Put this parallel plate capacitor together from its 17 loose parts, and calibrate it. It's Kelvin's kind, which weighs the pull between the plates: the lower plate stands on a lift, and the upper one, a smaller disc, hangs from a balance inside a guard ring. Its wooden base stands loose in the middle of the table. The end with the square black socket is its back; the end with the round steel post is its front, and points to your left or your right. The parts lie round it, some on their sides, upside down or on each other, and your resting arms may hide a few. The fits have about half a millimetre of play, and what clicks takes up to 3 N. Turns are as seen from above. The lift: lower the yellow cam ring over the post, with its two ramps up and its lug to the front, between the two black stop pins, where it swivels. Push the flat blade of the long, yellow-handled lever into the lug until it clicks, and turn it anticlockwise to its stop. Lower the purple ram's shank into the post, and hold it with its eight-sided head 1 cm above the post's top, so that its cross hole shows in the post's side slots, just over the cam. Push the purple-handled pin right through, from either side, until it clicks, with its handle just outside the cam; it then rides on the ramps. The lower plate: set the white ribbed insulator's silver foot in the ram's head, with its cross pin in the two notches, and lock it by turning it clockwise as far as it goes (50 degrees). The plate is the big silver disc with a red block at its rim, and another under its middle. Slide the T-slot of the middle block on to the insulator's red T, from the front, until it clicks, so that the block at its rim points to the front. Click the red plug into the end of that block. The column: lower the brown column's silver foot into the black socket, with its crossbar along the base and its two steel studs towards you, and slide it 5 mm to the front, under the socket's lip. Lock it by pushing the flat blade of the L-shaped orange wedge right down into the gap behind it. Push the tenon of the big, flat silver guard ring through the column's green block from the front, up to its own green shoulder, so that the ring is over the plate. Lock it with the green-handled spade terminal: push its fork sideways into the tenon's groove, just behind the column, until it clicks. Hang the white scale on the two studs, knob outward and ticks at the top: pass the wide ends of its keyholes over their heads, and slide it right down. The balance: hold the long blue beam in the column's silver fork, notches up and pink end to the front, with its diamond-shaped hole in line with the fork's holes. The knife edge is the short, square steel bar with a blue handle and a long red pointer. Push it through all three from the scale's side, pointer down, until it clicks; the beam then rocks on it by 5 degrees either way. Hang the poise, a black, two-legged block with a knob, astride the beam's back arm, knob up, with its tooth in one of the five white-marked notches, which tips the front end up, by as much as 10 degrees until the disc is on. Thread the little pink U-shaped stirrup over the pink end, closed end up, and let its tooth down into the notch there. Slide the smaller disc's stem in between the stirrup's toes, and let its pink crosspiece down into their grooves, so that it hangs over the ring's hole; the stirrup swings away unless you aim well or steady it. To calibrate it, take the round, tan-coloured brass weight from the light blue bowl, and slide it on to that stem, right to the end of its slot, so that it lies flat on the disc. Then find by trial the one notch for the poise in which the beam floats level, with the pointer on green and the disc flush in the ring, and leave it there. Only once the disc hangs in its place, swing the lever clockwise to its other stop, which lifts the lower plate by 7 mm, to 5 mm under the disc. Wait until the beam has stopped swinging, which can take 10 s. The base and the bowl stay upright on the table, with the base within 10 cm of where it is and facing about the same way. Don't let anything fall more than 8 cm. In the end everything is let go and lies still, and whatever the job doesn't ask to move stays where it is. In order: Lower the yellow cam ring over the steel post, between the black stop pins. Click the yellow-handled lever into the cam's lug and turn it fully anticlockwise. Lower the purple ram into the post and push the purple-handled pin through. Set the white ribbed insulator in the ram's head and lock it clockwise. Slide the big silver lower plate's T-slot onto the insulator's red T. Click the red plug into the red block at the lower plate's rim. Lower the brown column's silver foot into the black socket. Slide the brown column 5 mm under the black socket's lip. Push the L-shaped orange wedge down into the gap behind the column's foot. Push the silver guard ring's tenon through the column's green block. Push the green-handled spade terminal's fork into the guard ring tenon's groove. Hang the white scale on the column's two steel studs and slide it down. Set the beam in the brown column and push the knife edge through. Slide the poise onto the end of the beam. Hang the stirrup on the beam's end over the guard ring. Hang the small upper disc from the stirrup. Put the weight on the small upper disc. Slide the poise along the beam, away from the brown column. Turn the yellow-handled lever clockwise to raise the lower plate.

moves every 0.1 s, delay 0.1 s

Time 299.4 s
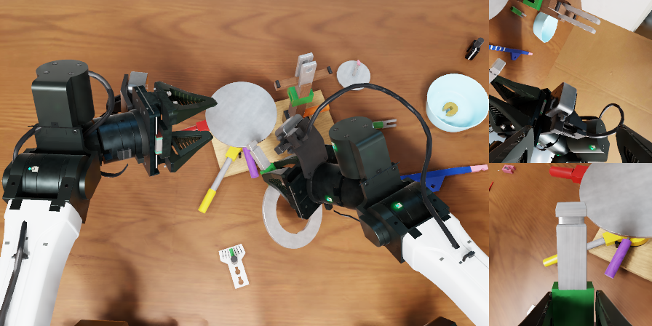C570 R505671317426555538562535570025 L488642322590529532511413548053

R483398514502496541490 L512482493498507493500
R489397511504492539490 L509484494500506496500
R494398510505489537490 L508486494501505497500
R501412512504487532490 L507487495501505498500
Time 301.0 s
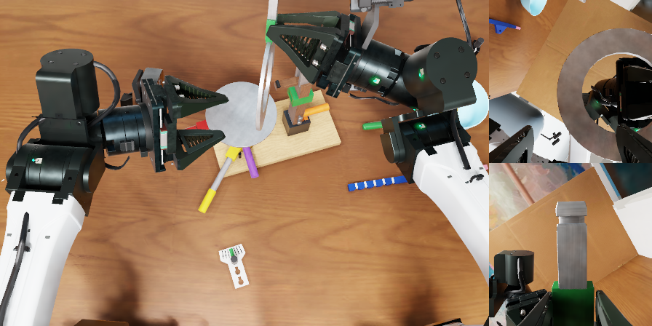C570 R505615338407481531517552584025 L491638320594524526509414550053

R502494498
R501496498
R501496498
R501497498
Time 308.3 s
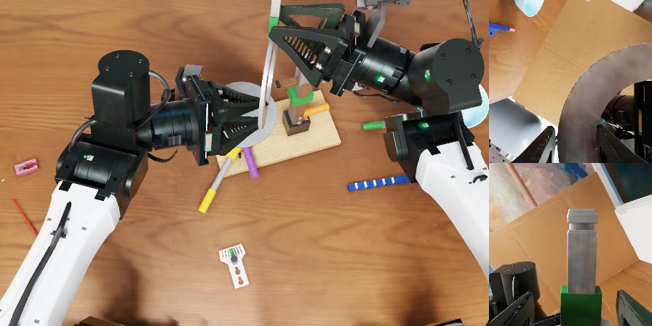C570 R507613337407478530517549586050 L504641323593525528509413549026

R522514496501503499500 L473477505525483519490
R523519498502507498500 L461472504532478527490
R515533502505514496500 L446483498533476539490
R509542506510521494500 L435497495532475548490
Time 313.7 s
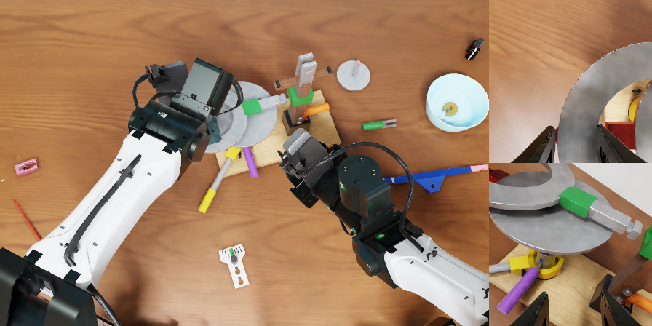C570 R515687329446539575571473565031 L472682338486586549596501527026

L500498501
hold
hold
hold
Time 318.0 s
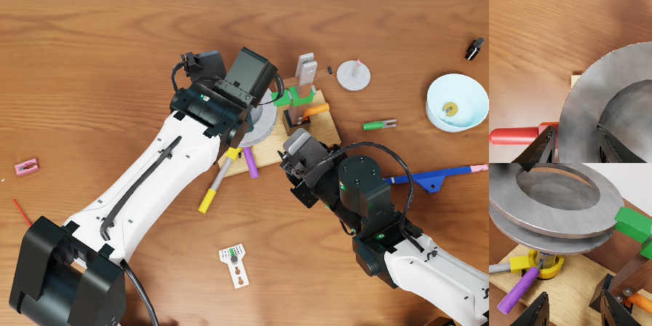C570 R515687329446539575571473565031 L485682342486586549597502525026

L502501501
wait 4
L502501501
L503500501
L503500501
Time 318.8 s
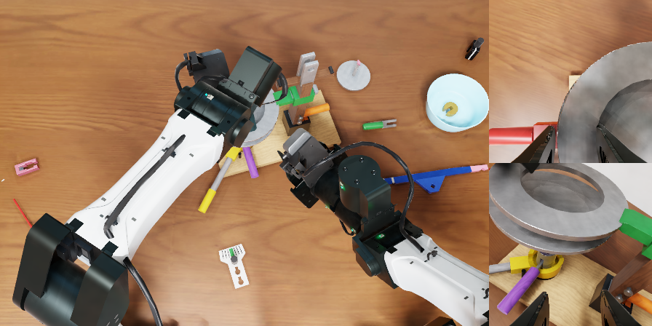C570 R515687329446539575571473565031 L485681342485586549597502525026

L502501501
L502501500
L502501500
L502501500
L502501500
L502501500
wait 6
L501501500500500500527
L501501500500500500527
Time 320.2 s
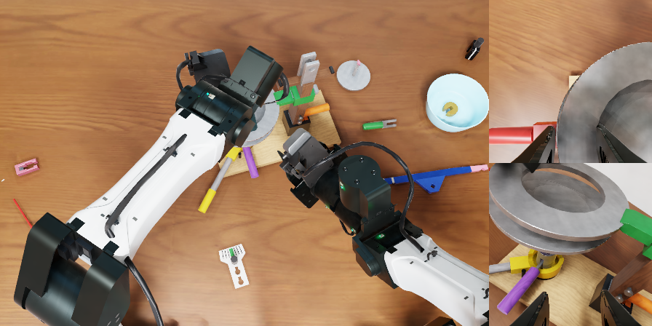C570 R515687329446539575571473565031 L486681342485586549597502526031

L500501500499501500520
L495500498
L494499498
L494499498
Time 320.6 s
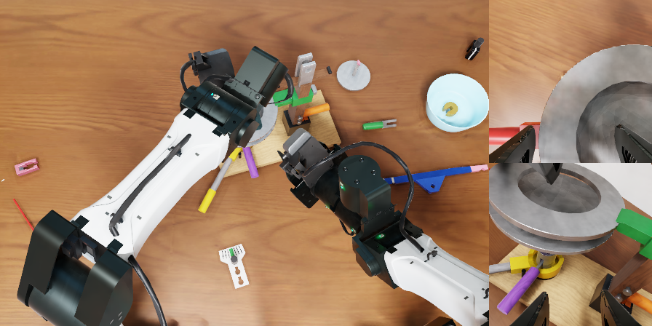C570 R515687329446539575571473565031 L488682342487586550597500526051

L495499498
L497499499
L497498499
L497498500
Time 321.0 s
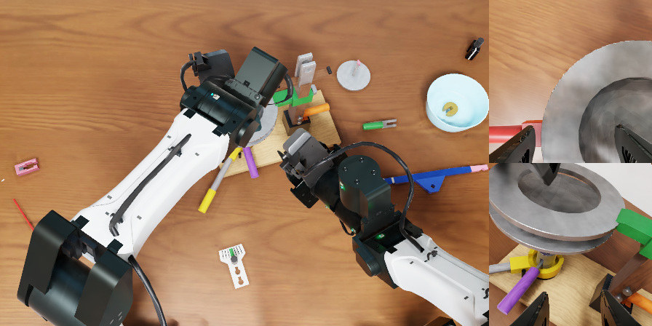C570 R515687329446539575571473565031 L487682342486586549597502525051

L498498500
L498498500
L498498500
L498498500
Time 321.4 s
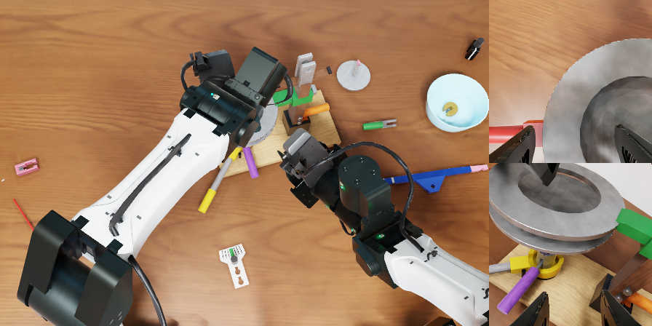C570 R515687329446539575571473565031 L487682342486586549597502524051

L499498500
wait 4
R507501506497504502500 L500497499
R514502511493509503500 L500496498
R526504520487516507500 L501492496
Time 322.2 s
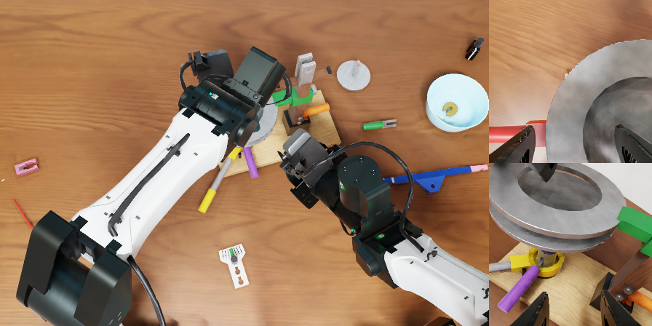C570 R517691328449545573573477565031 L487681341486586548597502524051

R537499531484524510500 L502489494
R547494539482532514500 L502483492
R554495539479537516500 L501479491501500499500
R558497536478543519506 L489479490500501499500
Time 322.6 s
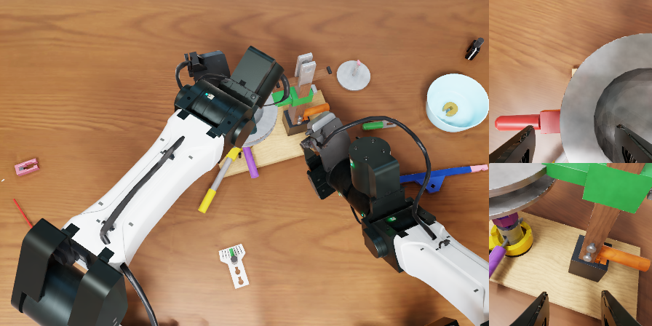C570 R530693335465558574588494547031 L485678338485587547597504524051

R559495534478546521506 L480481489500503498500
R557492532480551524506 L464487484498505497500
R557490531481555526500 L449497477494507499500
R550489530483560527500 L442506469493509499500
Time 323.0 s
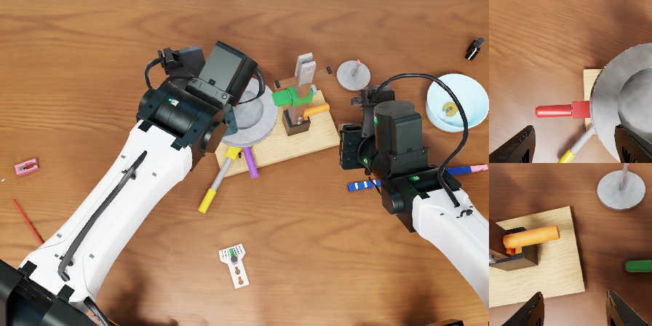C570 R548695341488575565598518498038 L473669334488587549597499524051

R545489530484563527500 L442510465494512499500
R532493530485564524500 L444511460498514499500
R524498529485563521500 L447509460503516499500
R515505527486559514500 L456512461505516502500
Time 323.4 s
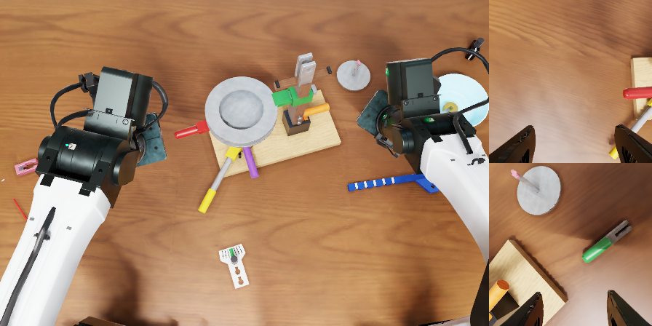C570 R558695348507591541569526432038 L447668320492585552598497520051

R510509524488554509500 L464514464505515504500
R505512520489547503500 L477517474503511503500
R501514516490541500500 L484516482501507503500
R497516512491533497500 L495515492499506501500
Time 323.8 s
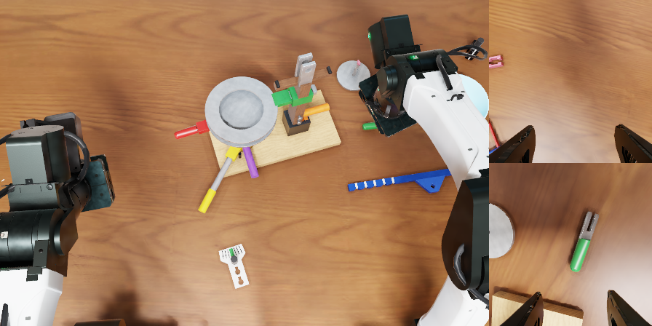C570 R560700350517597518535512407038 L436669311491581558599500515051

R497517508492527495500 L501513498498505500500
R499514506494519495500 L504512501497504499500
R500511506497512495500 L504512501497503499500
R502505507500507496500 L503512501497502499500
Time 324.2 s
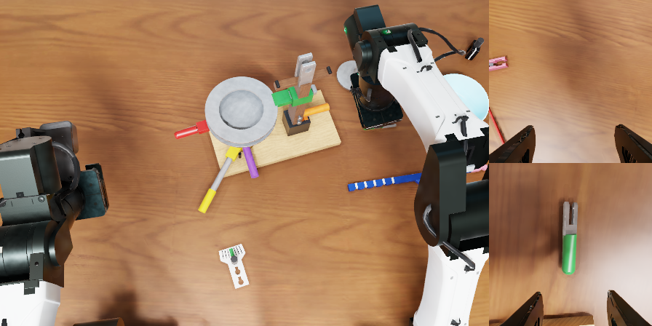C570 R558705350522597503515499401038 L436670310492580559599501513051

R502502507501504497500 L503512501497502499500
R503501507501503497500 L503510501497501499500
R503501506501502497500 L502507501
R503502506501502497500 L501504501
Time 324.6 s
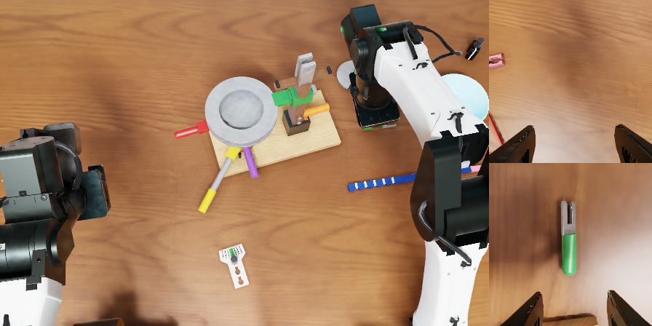C570 R558705351523597503513500401038 L436672310493582557599500512051

R503502505501502497500
R502502504
R501501502
hold
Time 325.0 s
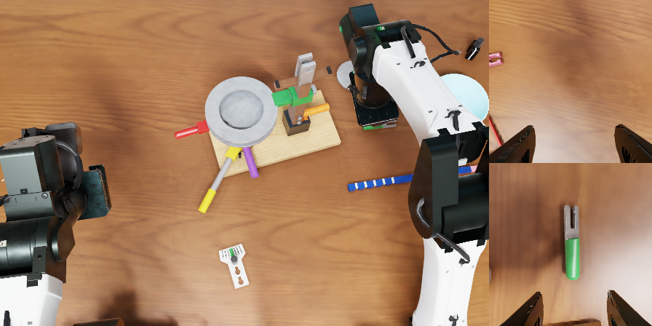C570 R559706352525597503512500401038 L436673310493582557599500512051

hold
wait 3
R503506500
R506512501
R508520499
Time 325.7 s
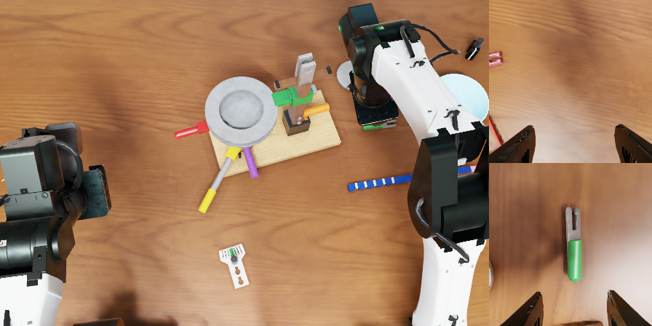C570 R558706353525597505512502401038 L436673311493582557599500512051

R509527497
R510530493496499500500
R512529493496498500500
R512525493496499500500
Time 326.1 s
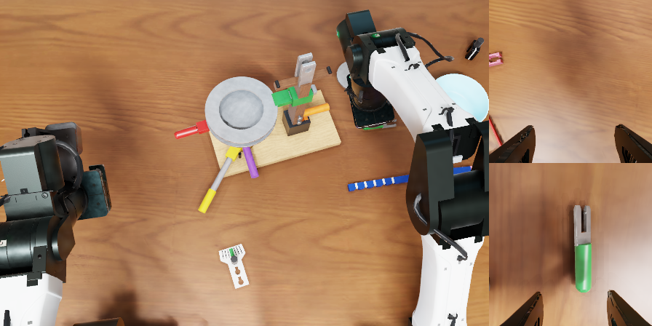C570 R559713353525597505512503401038 L436673311493582557599500512051

R512522493496499500500
R510518493497499501500
R509515493497499501500
R508511493497499501500
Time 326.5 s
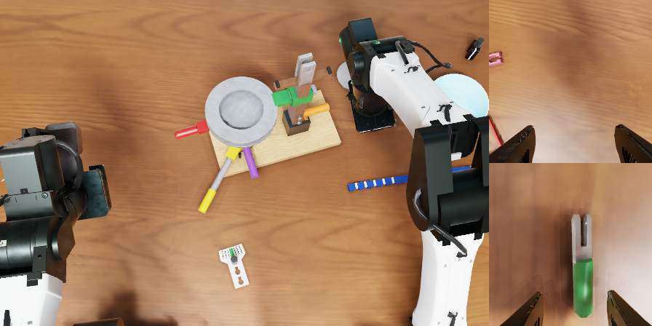C570 R561717353525597505512502401038 L436673311493582557599500512051

R506509494497499501500
R506509494497499501500
R506509494497499501500
R506508494497499501500
R506508494
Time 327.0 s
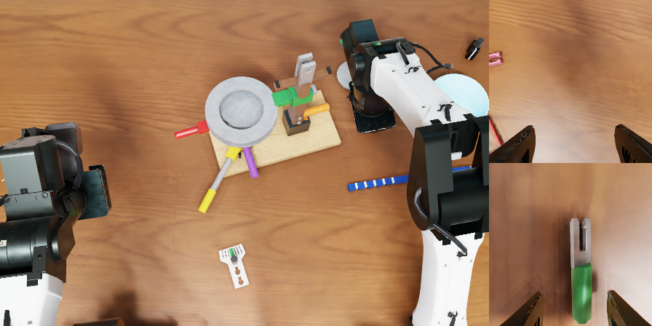C570 R562717353525597504512501401038 L436673311493582557599500512051

R504507494
R501504496
R499502498
hold
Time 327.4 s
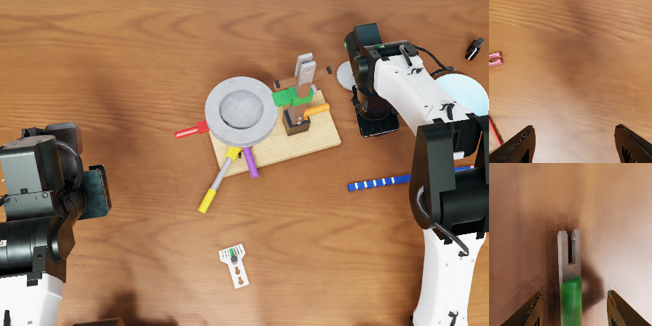C570 R562719352525597503513499401038 L436673311493582557599500512051

hold
hold
hold
hold
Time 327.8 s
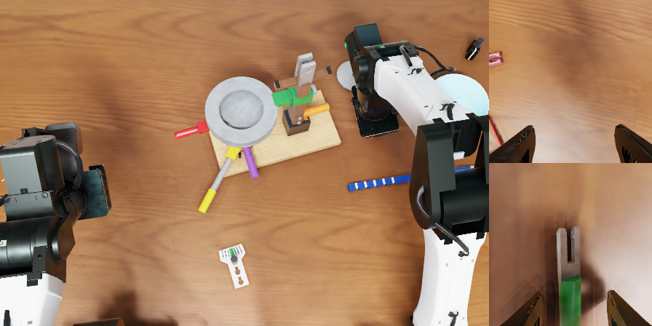C570 R562719352524597502513499401038 L436673311493582557599500512051

R500500500500500500462
R500500500500500500462
R500499500500500500486
R500500500500500500488
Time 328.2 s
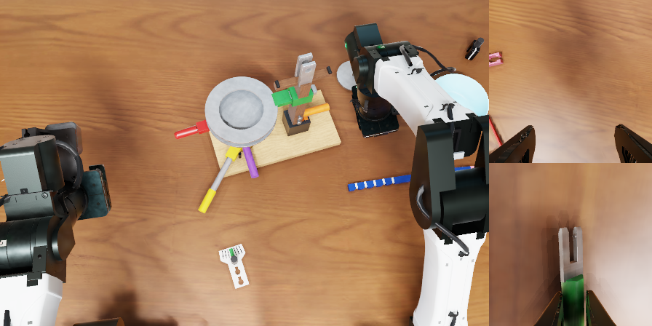C570 R562719352524597502513499401013 L436673311493582557599500512051

R500500500500500500488
R500500500500500500488
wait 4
R500498500
R500497499
R499492499
R499488499499499501490
R496479500500493503490
R493470503501488506490
R485459503503476513490
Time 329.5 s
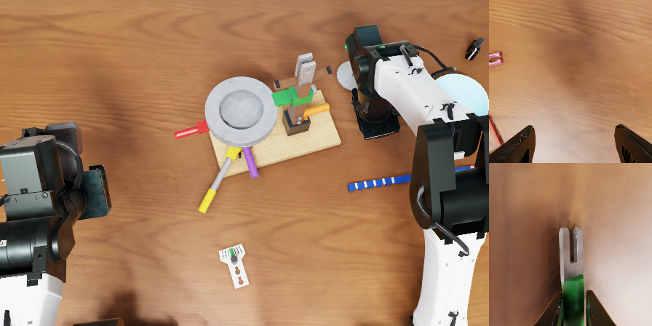C570 R562719349523597499517495402013 L436673311493582557599500512051

R478448504505465519490
R471441500509453525490
R466444492510444529490
R461450484512440530490
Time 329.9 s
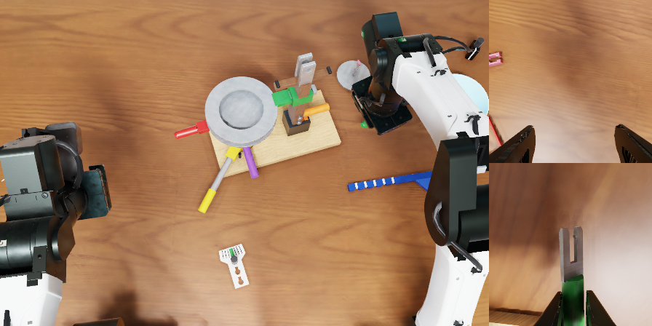C570 R556704348496600508557509419013 L436673311493582557599500512051

R457452482516439532490
R455454480520441532490
R456453480523445532490
R460456480524451530490
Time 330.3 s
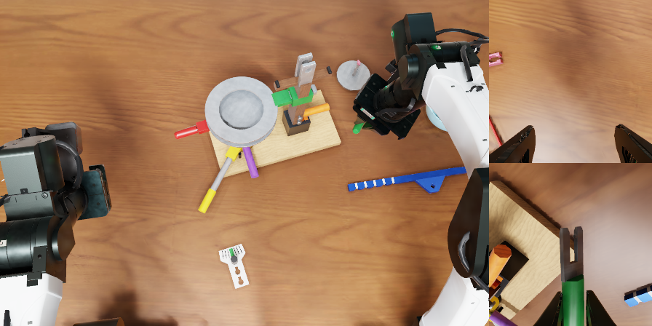C570 R547696342465593509582535455013 L436673311493582557599500512051

R463458480525457528490
R468462480524463525490
R471464481523468523490
R475467486520474519490
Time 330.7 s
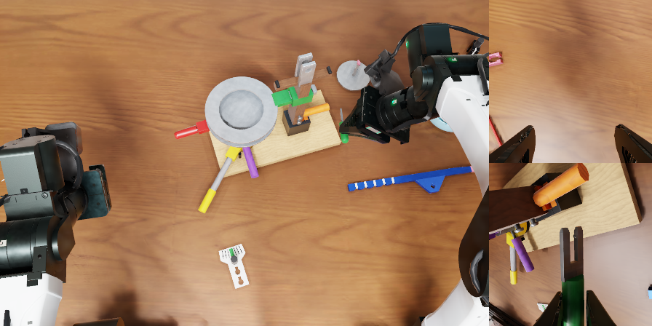C570 R538689335439579506579561498013 L436673311493582557599500512051

R478470489517479517490
R481475495513486513490
R483479497509490510490
R486481500506494507490
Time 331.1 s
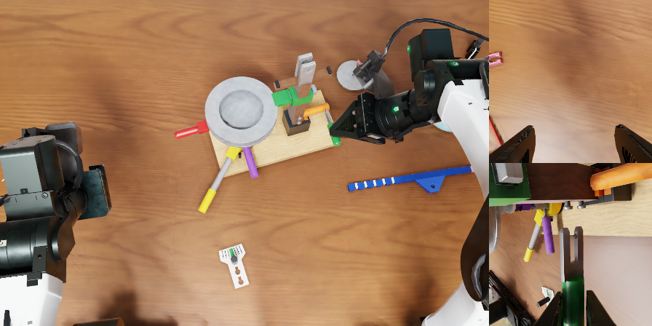C570 R534686334431572505572568514013 L436673311493582557599500512051

R486483503504496505490
R488484505504497504490
R489485506504498504490
R489486505503498504490
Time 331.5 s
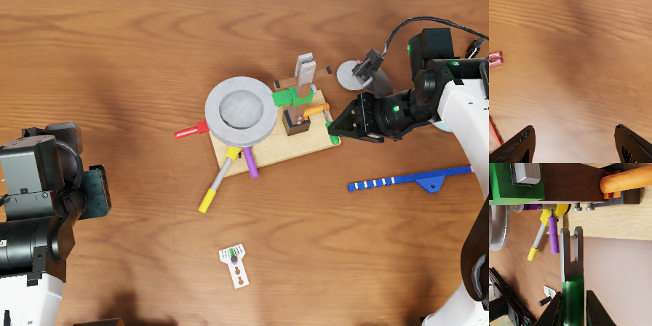C570 R534686334430571505571568515013 L436673311493582557599500512051

R489486505503498504490
R489486505503498504490
R489486505503498504490
R490486504503498504490
R492489503502499503490
R495493501
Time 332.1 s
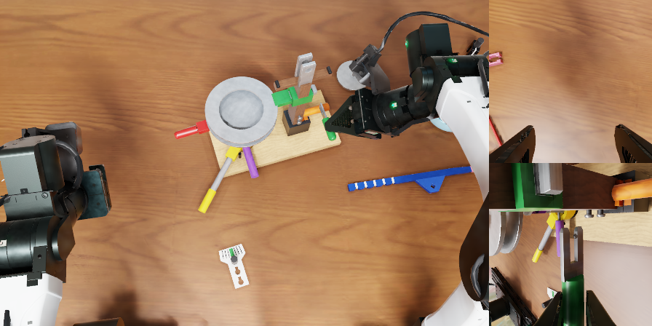C570 R532683335428569506569570518013 L436673311493582557599500512051

R497496500
R499497500
R500498500
R500498501
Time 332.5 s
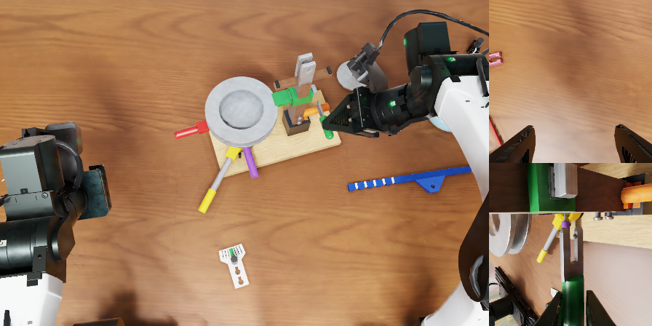C570 R531683335428569506569570518013 L436673311493582557599500512051

hold
R498498502501501499490
R496498503502501499490
R496498503
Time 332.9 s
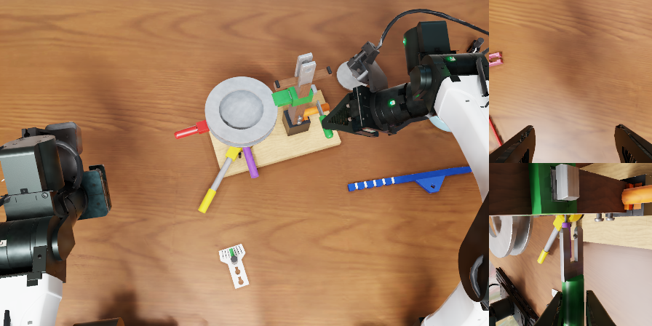C570 R530682336428569506569570518013 L436673311493582557599500512051

R498499503
R500499505
R500499505
R501500504
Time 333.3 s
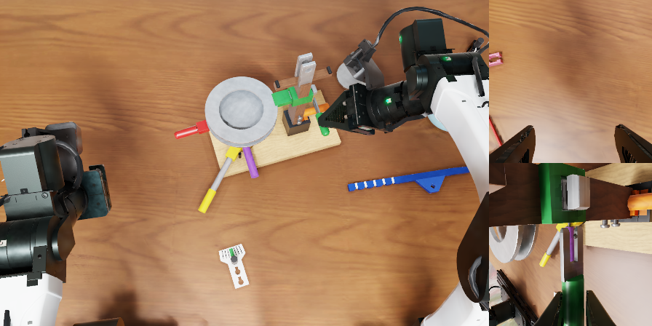C570 R529681337428568507569571518013 L436673311493582557599500512051

R501503501
R502503501
R502503501
R502503501
R502503501
R502503501
R501503501
R501503501
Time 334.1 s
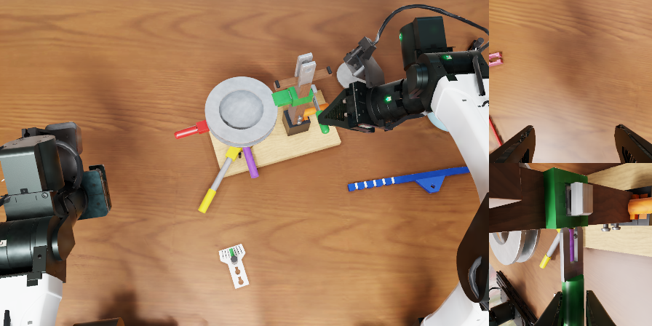C570 R529681337428569508569570518013 L436673311493582557599500512051

R501502500
R500502500
hold
hold
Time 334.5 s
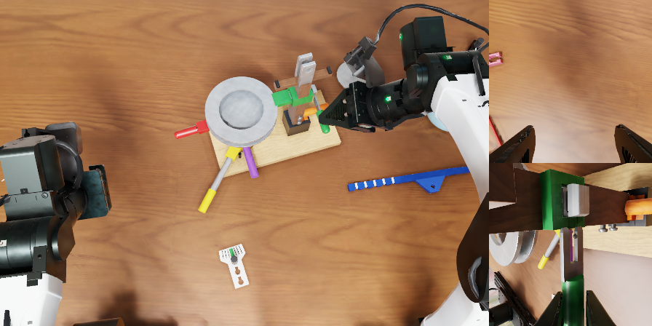C570 R530682338429569508570569518013 L436673311493582557599500512051

hold
R499502501
R498501501
R498501501
R498500501
R498499502
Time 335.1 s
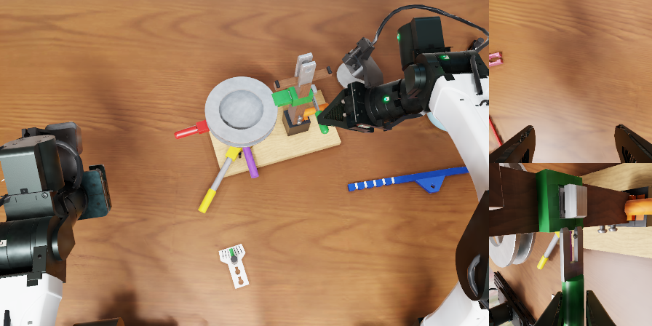C570 R529682338429570508570569518013 L436673311493582557599500512051

R498499502
R498499502
R498498502
R498498501
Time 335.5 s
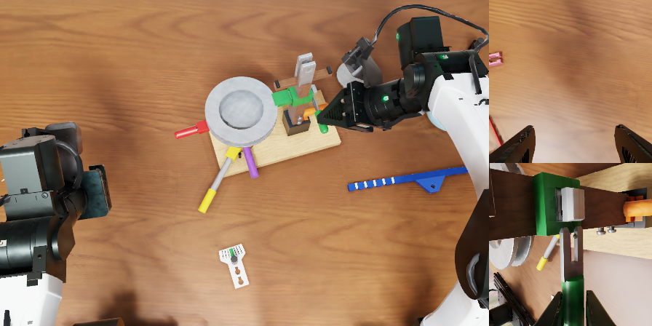C570 R529683338429570508570569517013 L436673311493582557599500512051

R498498502
R498498502
R498497502
R498498501
R498498501
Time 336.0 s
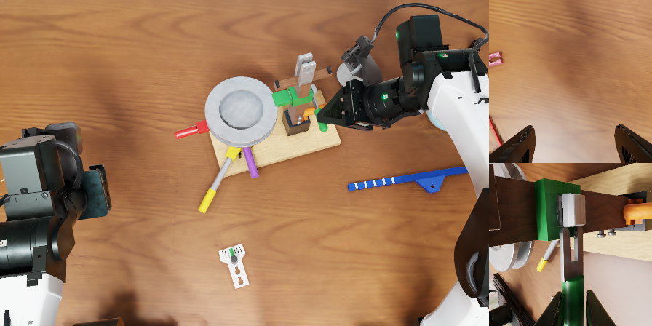C570 R529682339429570508570569518013 L436673311493582557599500512051

R498499502
R498499503
R498499503
R498499501
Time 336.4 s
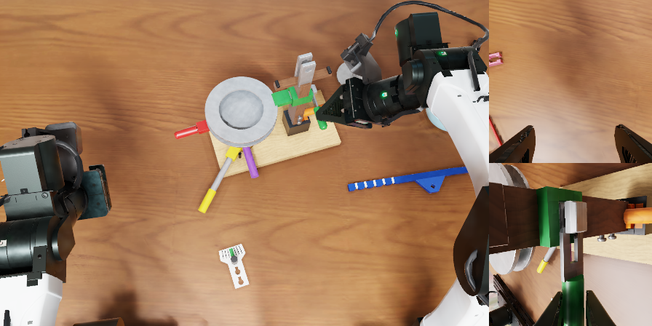C570 R529682340429570508570569518013 L436673311493582557599500512051

hold
hold
hold
R499499501
R499499502498499500490
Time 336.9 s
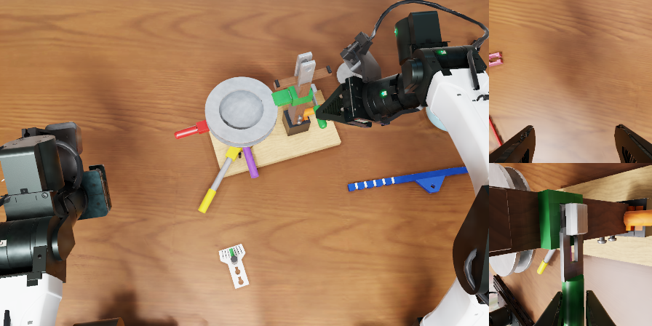C570 R529682340429570508570569518013 L436673311493582557599500512051

R498499504
R497499507
R497500508
R497500509
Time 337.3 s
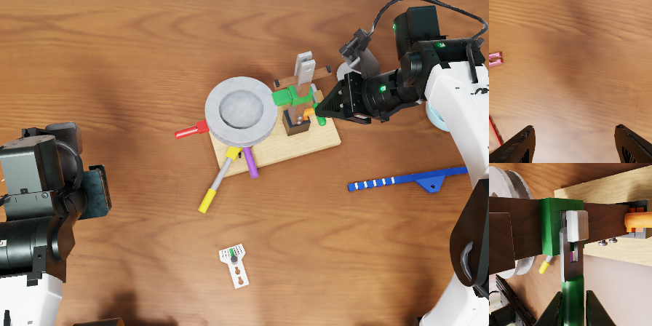C570 R528682341429570506570569516013 L436673311493582557599500512051

R496501511
R496501512
R496501511
R497501509
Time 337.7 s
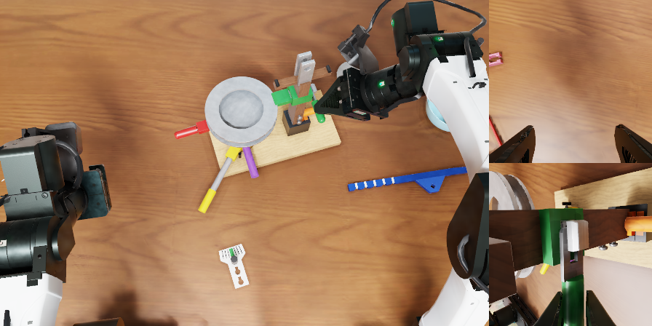C570 R528682343429570505570570516013 L436673311493582557599500512051

R497501508503500500490
R497501507503500500490
R497501507503500500490
R497501507
R497501507
R497501507
R497501507
R497501507
R497501507
R497501507
R497501507
R500501504503499500490
R503501501503499500490
R503501501503499500490
R503502501506498501490
R503503502508496501490
R501502503506497501490
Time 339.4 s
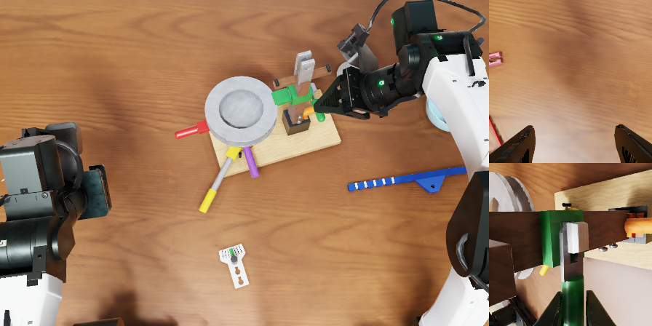C570 R528682343429570506570569519013 L436673311493582557599500512051

R499501502502498500490
R499501502
R498500505500500500490
R498500505499500500490
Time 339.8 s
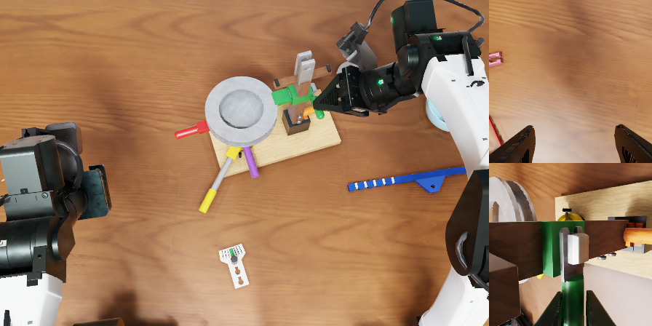C570 R528682345429570507569569520013 L436673311493582557599500512051

R498499505498501500490
R498499505
R498500504
R498500504
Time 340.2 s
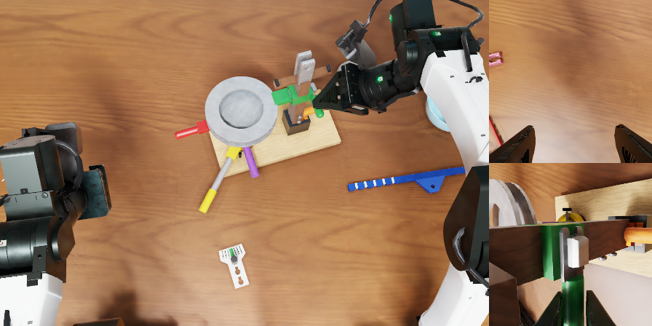C570 R527682345429570505570569518013 L436673311493582557599500512051

R498500504
R498500504
R498500504
R498500504
R498500504
R498500504
R498500504
R498500504
R498500504
R498500504
R499500502500500500490
R501500499
R501500499499500500514
R500500499500500500509
R500500500500500500506
R502500499
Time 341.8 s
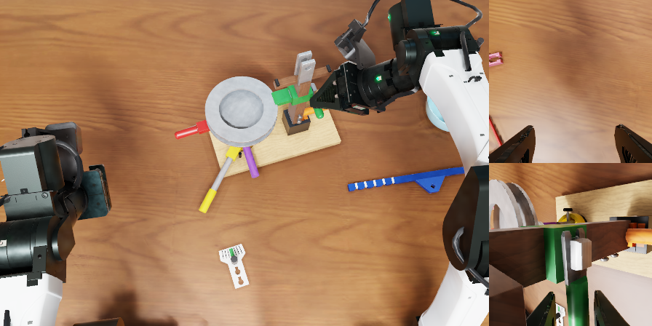C570 R527682345429570505569569519022 L436673311493582557599500512051

R503500499
R503500499
R503500499
R503500499
R502500499
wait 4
R502499499 L507502500499508502500
R503497500 L513505501498515504500
R508493501501500499500 L524512500496529507500
